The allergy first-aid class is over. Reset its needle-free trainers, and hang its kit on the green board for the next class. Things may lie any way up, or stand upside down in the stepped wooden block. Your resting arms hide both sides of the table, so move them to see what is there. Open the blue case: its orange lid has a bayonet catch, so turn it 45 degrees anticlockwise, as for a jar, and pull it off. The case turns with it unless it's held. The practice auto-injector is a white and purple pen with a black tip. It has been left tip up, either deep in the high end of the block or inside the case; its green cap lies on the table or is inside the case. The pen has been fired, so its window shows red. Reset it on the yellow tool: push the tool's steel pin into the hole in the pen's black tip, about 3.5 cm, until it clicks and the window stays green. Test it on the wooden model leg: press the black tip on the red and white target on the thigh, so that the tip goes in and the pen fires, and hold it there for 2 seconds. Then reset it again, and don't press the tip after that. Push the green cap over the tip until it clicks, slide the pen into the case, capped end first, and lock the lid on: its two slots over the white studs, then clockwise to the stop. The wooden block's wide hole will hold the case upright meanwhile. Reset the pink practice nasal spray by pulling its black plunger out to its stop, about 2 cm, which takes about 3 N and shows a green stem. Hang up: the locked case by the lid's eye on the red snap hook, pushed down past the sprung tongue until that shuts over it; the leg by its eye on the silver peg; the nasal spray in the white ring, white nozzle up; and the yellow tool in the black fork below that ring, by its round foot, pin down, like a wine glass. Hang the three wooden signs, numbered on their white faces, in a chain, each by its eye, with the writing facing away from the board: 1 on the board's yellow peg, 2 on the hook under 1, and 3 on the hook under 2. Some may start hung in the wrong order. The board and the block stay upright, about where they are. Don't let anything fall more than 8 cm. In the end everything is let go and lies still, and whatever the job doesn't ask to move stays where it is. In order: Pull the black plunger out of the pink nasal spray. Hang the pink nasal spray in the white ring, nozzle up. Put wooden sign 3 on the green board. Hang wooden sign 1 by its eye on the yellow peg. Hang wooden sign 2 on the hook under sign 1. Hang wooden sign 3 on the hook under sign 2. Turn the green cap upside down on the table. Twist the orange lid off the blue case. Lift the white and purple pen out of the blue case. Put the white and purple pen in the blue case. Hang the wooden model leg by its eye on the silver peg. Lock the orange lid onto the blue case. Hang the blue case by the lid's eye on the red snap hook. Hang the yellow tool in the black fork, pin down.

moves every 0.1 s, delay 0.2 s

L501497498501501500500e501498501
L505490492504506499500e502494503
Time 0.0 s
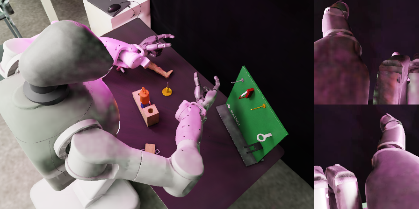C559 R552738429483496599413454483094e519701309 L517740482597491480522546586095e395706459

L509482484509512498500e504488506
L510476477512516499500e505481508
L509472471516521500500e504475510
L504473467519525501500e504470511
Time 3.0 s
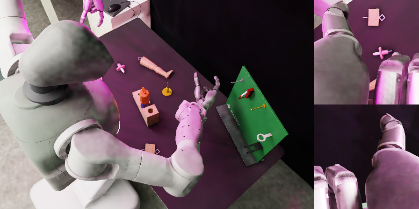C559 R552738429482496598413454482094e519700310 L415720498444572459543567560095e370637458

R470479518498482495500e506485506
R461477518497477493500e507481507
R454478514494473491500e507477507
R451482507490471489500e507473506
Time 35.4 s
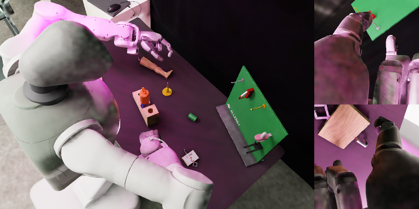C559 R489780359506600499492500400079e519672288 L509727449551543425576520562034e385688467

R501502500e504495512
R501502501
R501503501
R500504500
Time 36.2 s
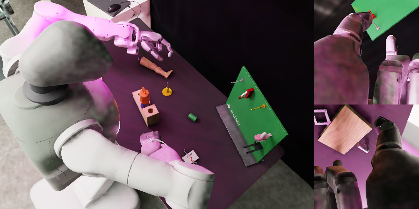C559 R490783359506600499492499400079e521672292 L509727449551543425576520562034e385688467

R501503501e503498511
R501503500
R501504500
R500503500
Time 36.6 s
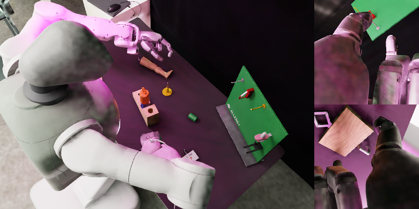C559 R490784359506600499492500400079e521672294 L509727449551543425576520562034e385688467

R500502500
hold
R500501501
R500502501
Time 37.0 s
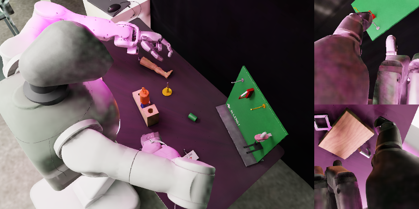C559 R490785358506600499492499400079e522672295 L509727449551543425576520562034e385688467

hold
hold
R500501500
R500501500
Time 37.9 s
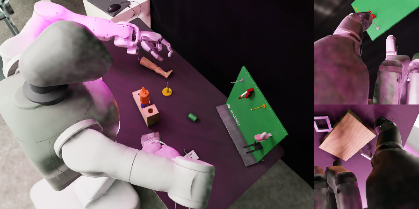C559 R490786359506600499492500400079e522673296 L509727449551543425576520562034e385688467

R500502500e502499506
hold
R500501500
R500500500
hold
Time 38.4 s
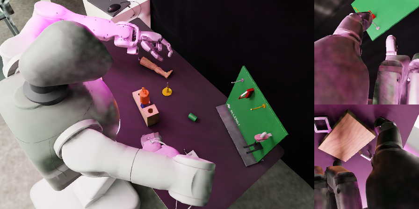C559 R490787359506600499492500400079e522673297 L509727449551543425576520562034e385688467

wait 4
R500500500500500500460
R500500500500500500460
R500499500500500500460
R500498499500500500460
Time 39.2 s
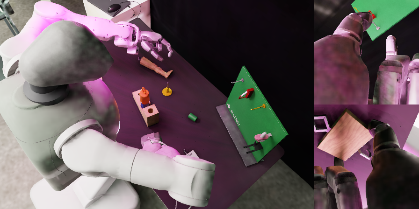C559 R490786359506600499492500400063e522672297 L509727449551543425576520562035e385688467

R500499500500499500460
R499497500
R500494500
R500482499
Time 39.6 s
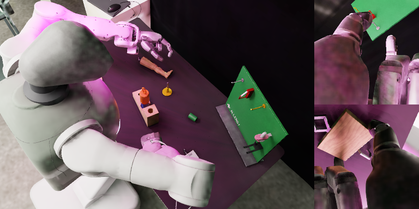C559 R490786359506600499492500400063e522671296 L509727449551543425576520562035e385688467

R500470500
R501482501
R501496500
hold
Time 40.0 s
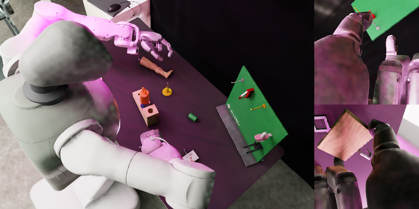C559 R490778359506600499492500400063e520667291 L509727449551543425576520562035e385688467

hold
hold
L500500500500500500540
L500500500500500500540
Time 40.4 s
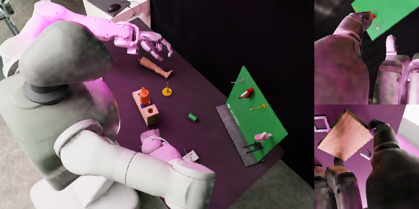C559 R491777358506600499492500400063e520666290 L509727449551543425576520562035e385688467

L500500500500500500527
L500500500500500500512
L500500500500500500505
hold
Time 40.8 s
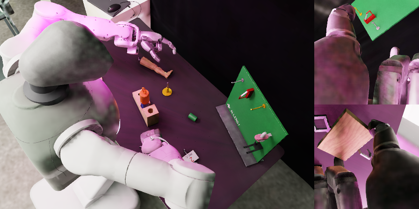C559 R490777358506600499492500400063e520666290 L509727449551543425576520562080e385688467

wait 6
R502501502499501500490e500501500
R506501505498502502490e500503500
R512500509497504504490e500504499
R517498513496506505490e500506499
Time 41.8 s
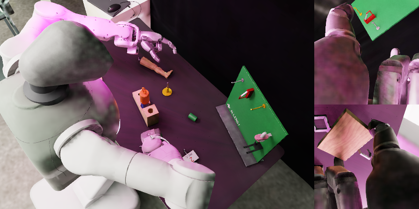C559 R491777359505600498491499400063e520667290 L509727449551543425576520562083e385688467

R518494517496507508490e500507499
R519489522497508511490e500508498
R519482526498509514490e500509498
R517474528500510517490e499509497
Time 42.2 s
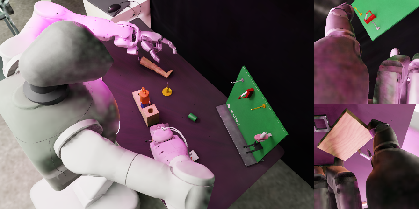C559 R499775366494600492483491402063e520669290 L509727449551543425576520562083e385688467

R515466529503509519490e499508496
R514460529506508520490e499507496
R513455527508508520490e499507496
R512454524508506518490e498506496
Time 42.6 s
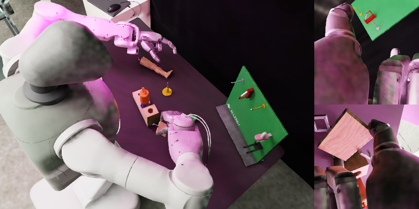C559 R506762379466594497472487405063e519673289 L509727449551543425576520562083e385688467

R511458519508504515490e499505498
R509467513507503511490e499503498
R506480507505502507490e499501498
R502493502502501503490e500500499
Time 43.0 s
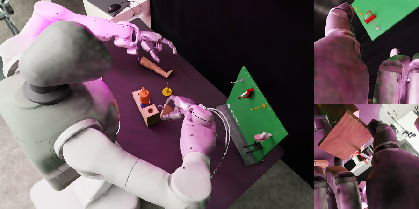C559 R511743388444582511468491406063e519675287 L509727449551543425576520562083e385688467

hold
hold
hold
hold
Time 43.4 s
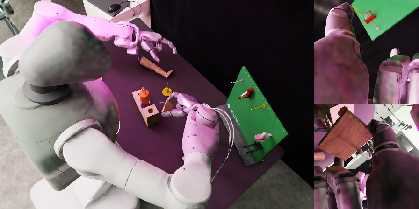C559 R511740389440579514467492406063e519676287 L509727449551543425576520562083e385688467

R499499503e500501501
R495495510502501503490e502503504
R489491519505501508490e503506509
R485486527508502511490e504510513
R480481534509503515490e505514515
R478476539510505519490e504518519
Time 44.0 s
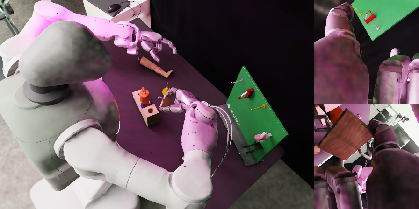C559 R508736395434573520466494406063e520678290 L509727449551543425576520562083e385688467

R478472542512506522490e503523520
R481468544513507525490e501528522
R485465544513509529490e498531523
R492464541512511532490e495535522
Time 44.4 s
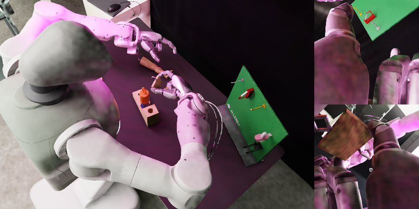C559 R499724413418544537459499409063e521687298 L509727449551543425576520562083e385688467

R502466537511512535490e490538520
R512471532510513537490e486540518
R522478526509514538490e482540515
R531488519507515538490e479539513
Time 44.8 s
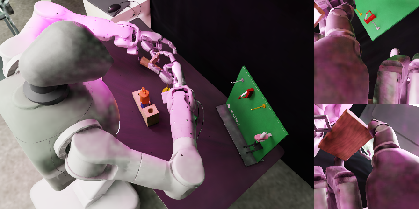C559 R499708431417491556445490417063e518702307 L509727449551543425576520562083e385688467

R537499513505515538490e476537509
R540510507504514537490e474535508
R540519501503513535490e473531505
R537526497502512532490e474526503
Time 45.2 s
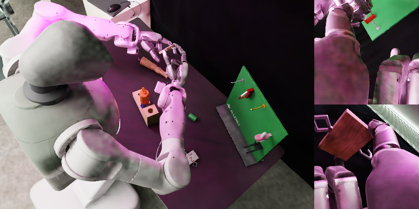C559 R514704438452445568441463429063e508719312 L509727449551543425576520562083e385688467

R531529494501511527490e477521502
R524527493500508522490e480516500
R517522494500506516490e485512500
R509514496500504509490e492506501
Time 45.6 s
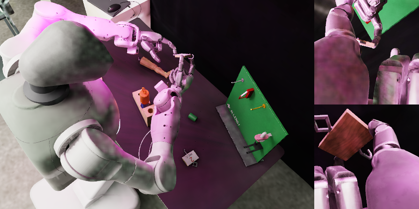C559 R529715437494431572452439437063e498729313 L509727449551543425576520562083e385688467

R503504499501501503490e497502500
hold
hold
hold
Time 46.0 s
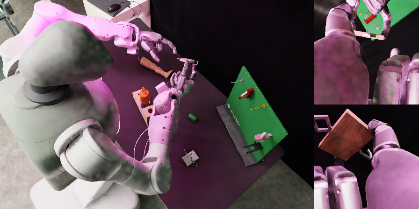C559 R533719435505430571457434439063e495732313 L509727449551543425576520562083e386689467

hold
L504497499497497499500e500502499
L514489497488490499500e503508498
L522483494478483502500e505515496
L522484493471480505500e506519494
L517490492469480507500e505519493
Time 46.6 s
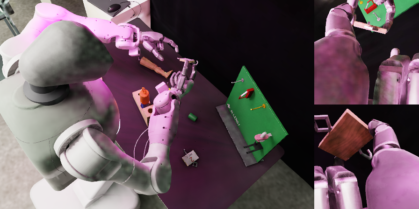C559 R533719436505430571457434439063e495732313 L513724449559532426568529568083e386691466

L510497491472485509500e504517494
L504500492482492507500e502511496
L501500497493497502500e501504498
hold
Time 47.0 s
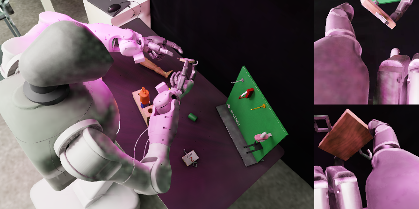C559 R533719436505430571457434439063e495732313 L519720446575510435546563563083e388698464

hold
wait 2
L503501497
L506501494500501501500
L507501494
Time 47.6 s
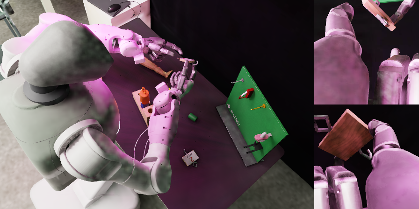C559 R533719436505430571457434439063e495732313 L520720445576508436544566561083e389699463

L507500495
L506500495
L505500496
L503500497501501500500
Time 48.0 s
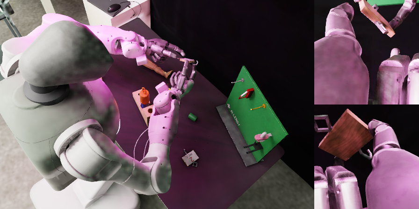C559 R533719436505430571457434439063e495732313 L522721443576509435544566561083e391699463

L503500497501501500496
L504500497
L504500497
L503500497
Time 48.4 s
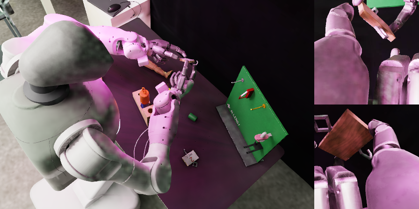C559 R533719436505430571457434439063e495732313 L524721441575509435545566561082e393699462

L503500497
L503500498500501501500
L502500498
L502500497
